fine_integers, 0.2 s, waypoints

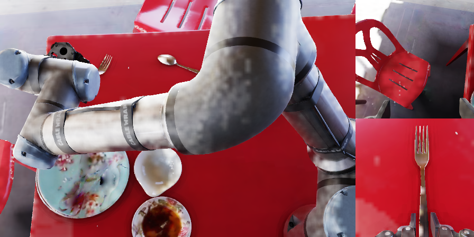R 568 37 21, 28 -31 -91, -74 -67 0, 23. L 373 439 430, 47 -1 -88, 0 -100 1, 88. Camera 1 -5 875, 42 -19 -89, -35 -93 4
56819,3690,2096,26571,-11874,5814,2266,37253,43927,42963,30420,13,7589,8751

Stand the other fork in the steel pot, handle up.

56706,3639,1623,26491,-11804,5963,0,37253,43926,42963,30419,13,7589,8760
